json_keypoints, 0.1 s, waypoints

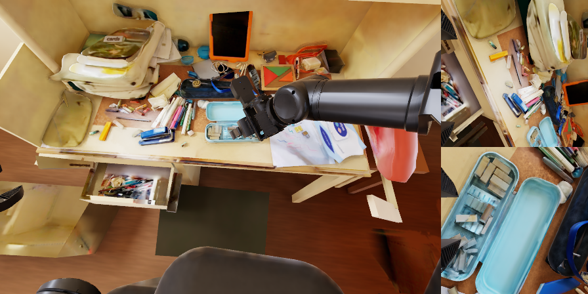R 499 -30 76, 30 19 -93, 55 -84 0, 51. L 262 539 201, 69 -43 -59, -50 -86 4, 94. Camera 148 19 714, 41 3 -91, 7 -100 0
{"right": {"points": [462.8, -53.4, 188.4, 479.8, -0.7, 76.2, 518.5, -60.1, 76.5]}, "left": {"points": [179.2, 590.5, 270.8, 233.2, 489.6, 203.1, 290.4, 588.5, 198.0]}}

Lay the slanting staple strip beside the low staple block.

{"right": {"points": [473.1, -39.9, 172.3, 487.9, 12.4, 59.6, 526.3, -46.7, 59.3]}}
